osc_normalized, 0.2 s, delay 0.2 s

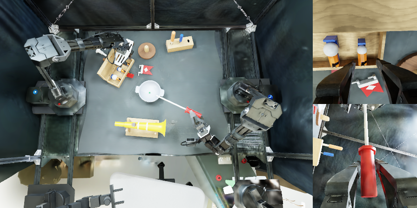R -114 -182 162, 78 60 18, -36 20 91, 21. L 200 140 42, 1 -2 -100, 90 -44 2, 34. Camera -266 -8 1058, 21 -1 -98, -1 -100 1

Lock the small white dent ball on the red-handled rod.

[-0.123, 0.018, -0.006, -0.022, -0.042, -0.042, 1.00, -0.002, 0.001, -0.007, 0.000, 0.000, 0.000, -0.13]
